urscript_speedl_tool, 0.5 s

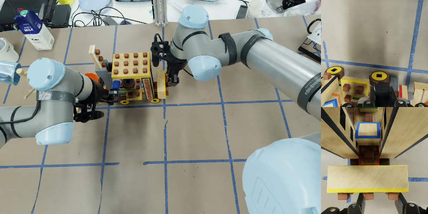R -4 699 442, -25 97 -1, -3 0 100, 46. L -214 665 338, 21 94 26, -97 23 -3, 21. Camera 802, -5 91 42, 100 5 0

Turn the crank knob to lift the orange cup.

speedl(in_tool([-0.001, 0.000, 0.000, 0.00, 0.00, 0.00]), a=5) # right
rq_move(239) # right
speedl(in_tool([-0.011, 0.013, -0.046, 0.00, 0.00, 0.00]), a=5) # left
rq_move(255) # left
